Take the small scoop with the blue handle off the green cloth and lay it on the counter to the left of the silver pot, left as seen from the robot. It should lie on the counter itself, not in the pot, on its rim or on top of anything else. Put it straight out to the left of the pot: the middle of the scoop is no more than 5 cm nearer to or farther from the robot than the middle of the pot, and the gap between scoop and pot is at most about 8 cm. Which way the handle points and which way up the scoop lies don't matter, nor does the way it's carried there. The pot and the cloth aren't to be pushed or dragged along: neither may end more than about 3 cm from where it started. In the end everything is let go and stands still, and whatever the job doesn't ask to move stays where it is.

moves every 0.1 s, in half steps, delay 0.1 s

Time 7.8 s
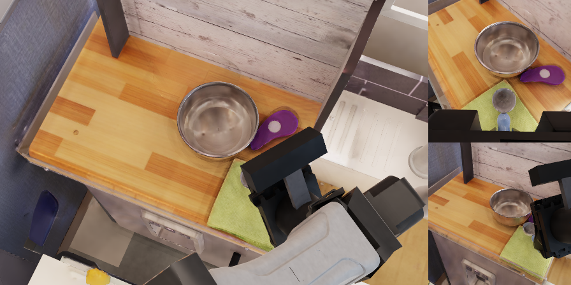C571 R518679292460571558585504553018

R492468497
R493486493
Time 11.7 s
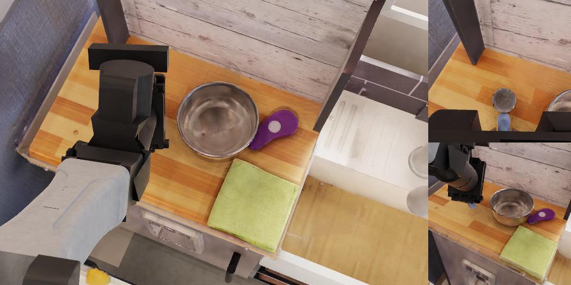C571 R475687322499572569600503498018

R497526506
R497522504
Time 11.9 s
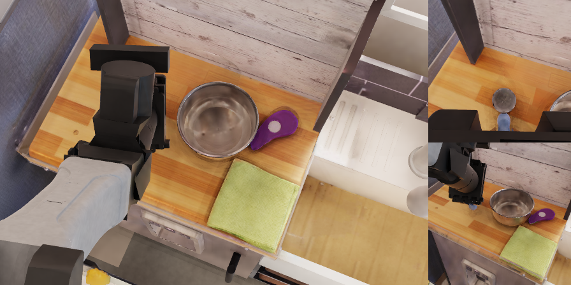C571 R475688323499573569600503498018

R498518502
R500518502
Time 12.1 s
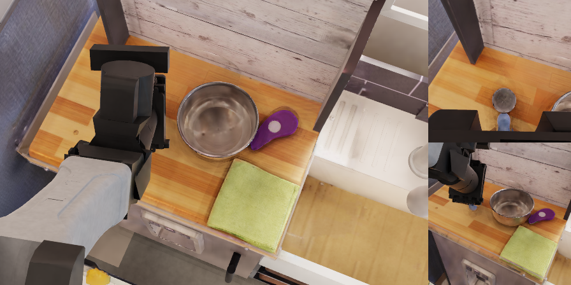C571 R475688323499572569600503498018

R498518500
R498518500
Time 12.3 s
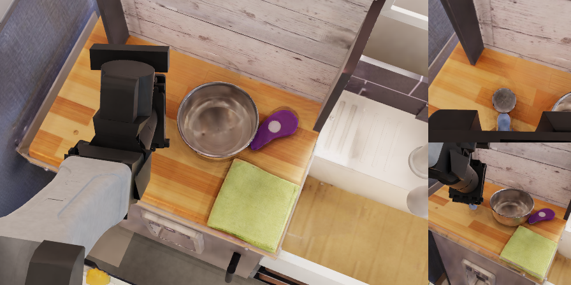C571 R475688323499572569600503498018

R498516498
R498512498
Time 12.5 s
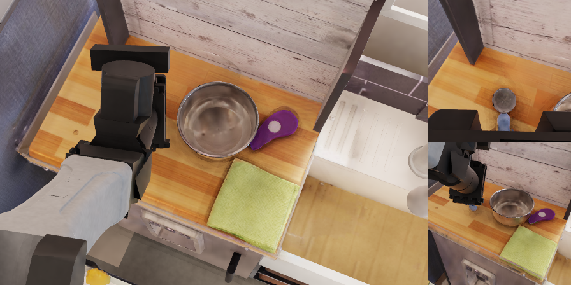C571 R474690323499573569600503498018

R498506498
R498504498
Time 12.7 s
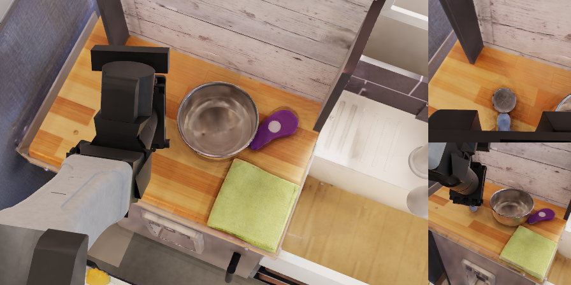C571 R474690323499572569600503498018

R499504496
R501506494
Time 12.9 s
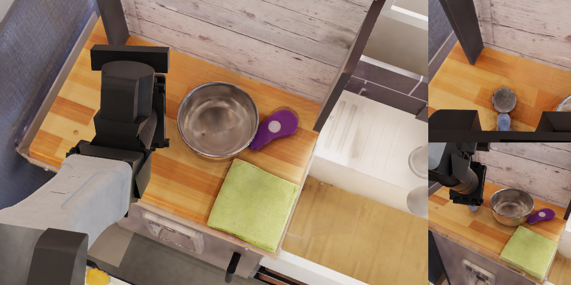C571 R474690324499572569600503498018

R501506494
R501504494
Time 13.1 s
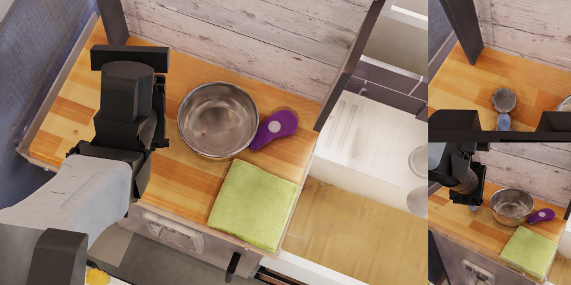C571 R474690323499572569600503498018

R501504496
hold
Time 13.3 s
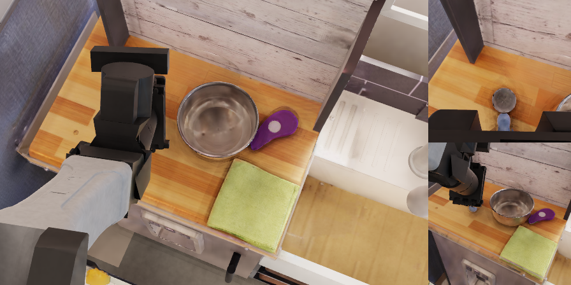C571 R474690323499573569600503498018

hold
R500500498500500500519
R500500498500500500519
R500500500500500500518
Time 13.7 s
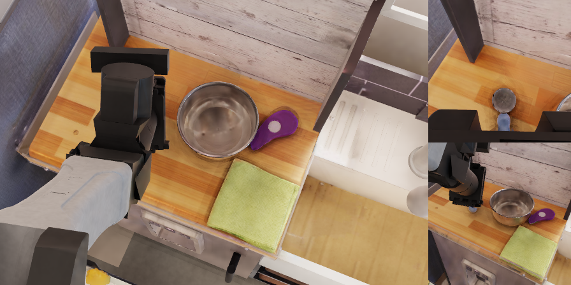C571 R474691323499573569600503498038

hold
hold
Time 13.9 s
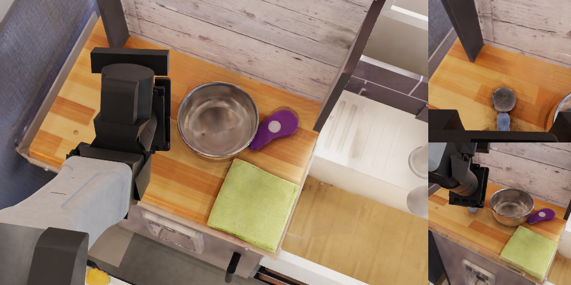C571 R474691323499573568600503498037

hold
R499468490
R501438478
R499400449
R497374429
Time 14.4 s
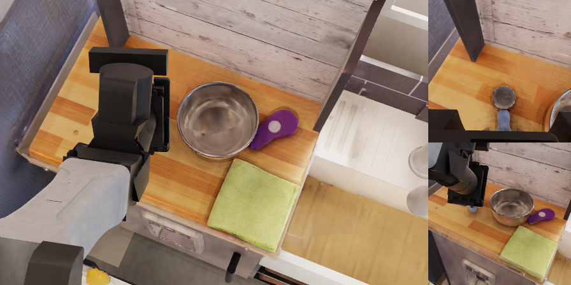C571 R474684321499572569600503498037

R498412437
R501468450490500501500
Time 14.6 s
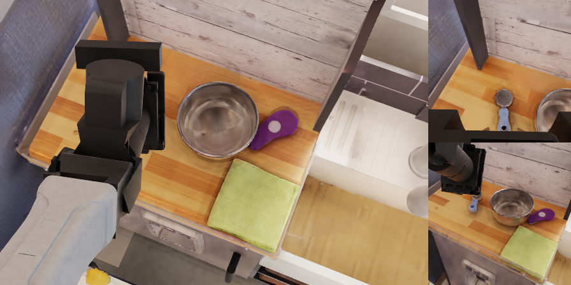C571 R474671318500567574600502498037

R499516462482500502500
R498524469484498502500
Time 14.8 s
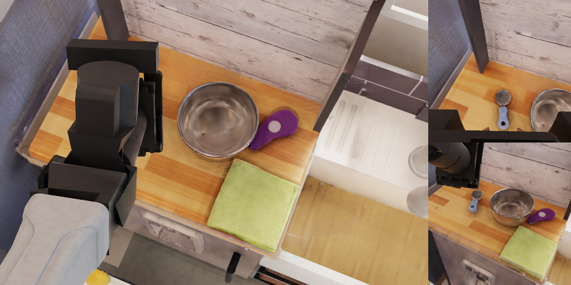C571 R474671316500569572600502498037

R501514480490498501500
R502508488494498499500
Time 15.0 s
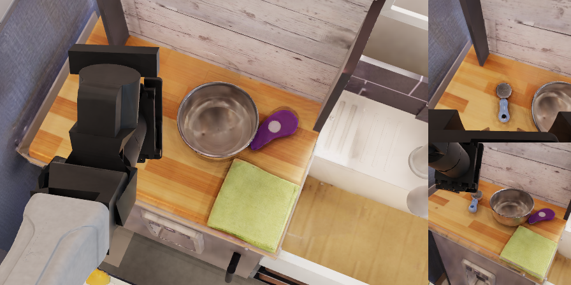C571 R474672314500572570600502498037

R501504494
hold
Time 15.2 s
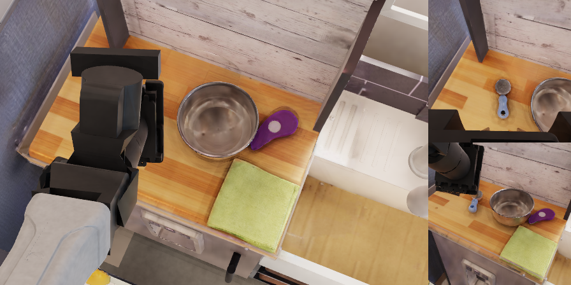C571 R474673313500573569600502498037

hold
hold
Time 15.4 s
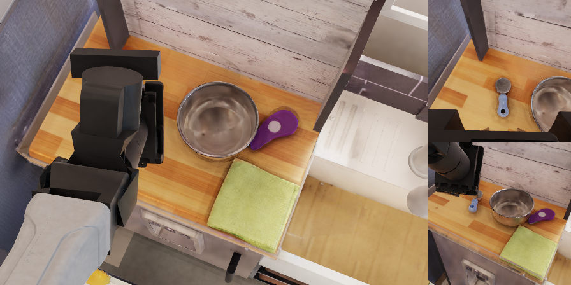C571 R474673313500573568600502498037

hold
hold
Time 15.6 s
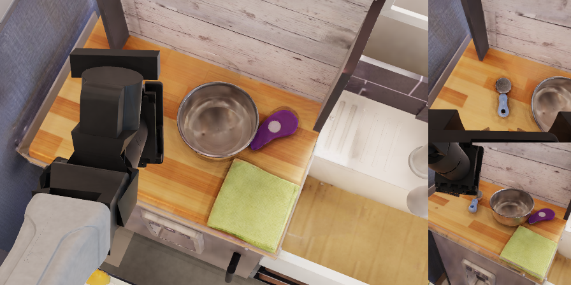C571 R474673313500573568600502498037

hold
hold
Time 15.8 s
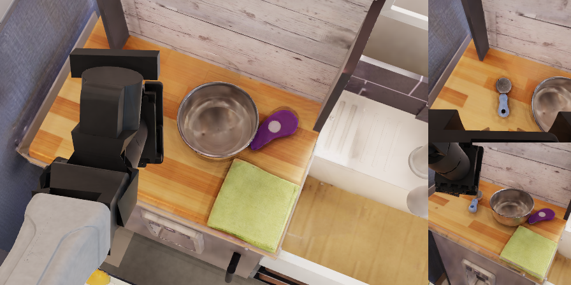C571 R474673313500573568600502499037

hold
hold
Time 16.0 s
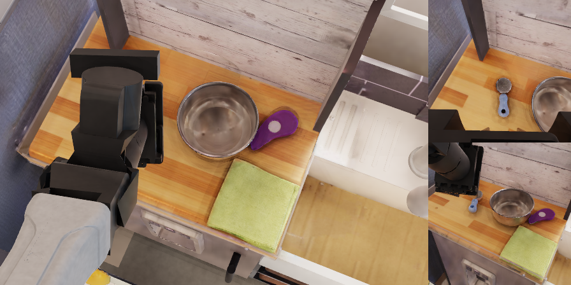C571 R474673313500573568600502499037

hold
R500498502
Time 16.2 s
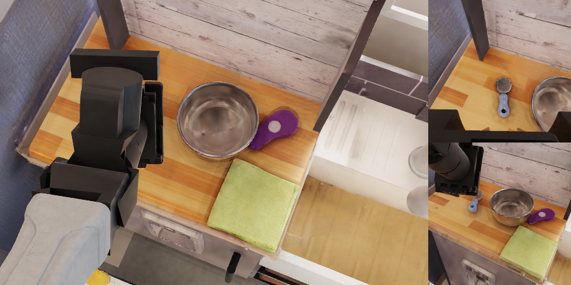C571 R474673313499573568600502499037

R500496502
R499496504
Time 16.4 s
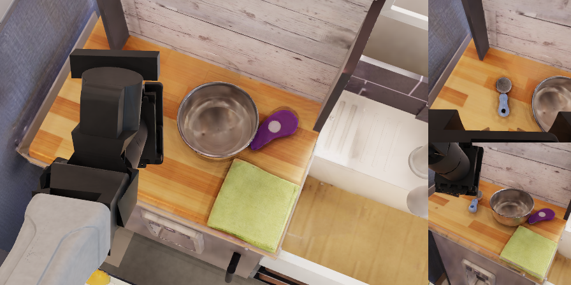C571 R474673313499573568600502499037

R499496504
R499496504
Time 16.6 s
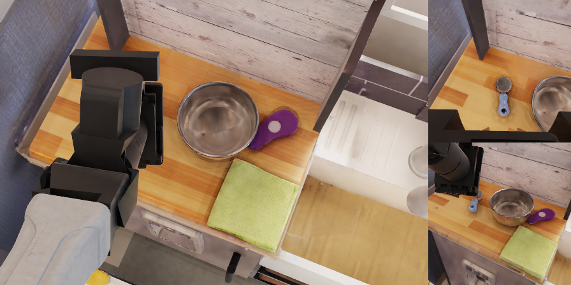C571 R474673313499573568600502499037

done
